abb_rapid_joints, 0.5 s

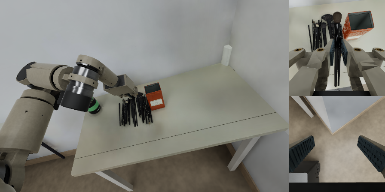R joints 117 -88 68 83 -11 -59 -154, 449 -433 -202, 41 -2 -91, -1 -100 2, 76. L joints -42 64 1 -112 -76 101 -112, 590 371 206, 43 21 -88, 48 -88 2, 13. Base. Head 32 50. Camera 297 22 624, 51 49 -70, 47 -85 -25
T_ROB_R: MoveAbsJ [117.4,-88.3,67.9,82.6,-10.7,-59.3,-153.8], vmax, fine, tool0;
T_ROB_R: g_MoveTo 75.6;
T_ROB_L: MoveAbsJ [-42.3,63.7,0.8,-112.3,-76.2,100.6,-112.3], vmax, fine, tool0;
T_ROB_L: g_MoveTo 12.5;
Set_base [0.0,0.0,0.0];
Set_head [31.9,49.9];

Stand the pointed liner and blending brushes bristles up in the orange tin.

T_ROB_L: MoveAbsJ [-32.2,60.7,1.8,-125.1,-32.7,101.5,-101.3], vmax, fine, tool0;
T_ROB_L: g_MoveTo 0.0;
Set_base [-0.2,-0.1,0.0];
